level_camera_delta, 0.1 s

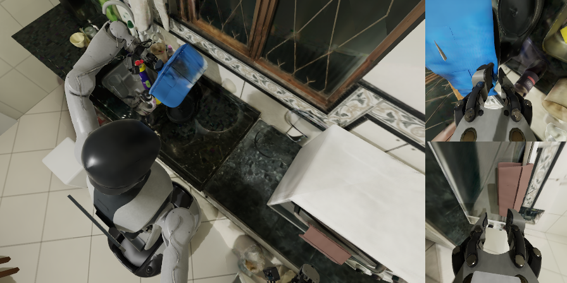R 342 839 -185, 57 26 78, 16 -96 21, 39. L -283 894 740, 67 69 -28, -55 72 43, 8. Camera 1149, 0 94 34, 100 0 0

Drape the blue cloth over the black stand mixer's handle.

R500500500500500500501 L499500501499501501492
